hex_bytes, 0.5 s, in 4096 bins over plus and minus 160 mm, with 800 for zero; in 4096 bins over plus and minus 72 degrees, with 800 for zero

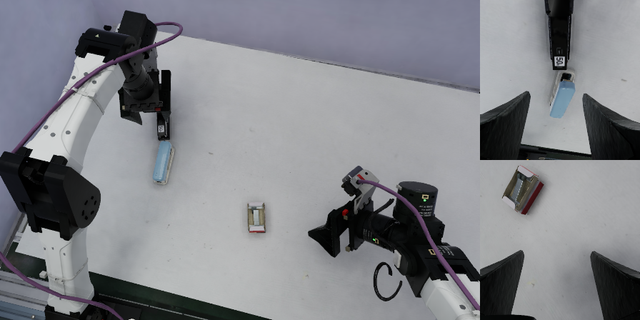R 187 672 106, -66 61 44, 73 38 57, 79. L -208 656 358, -1 98 19, 100 0 9, 60. Camera 763, 0 94 35, 100 0 0

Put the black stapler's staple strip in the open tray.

7F68B76F993A9DA63F2638008008008008008005E6
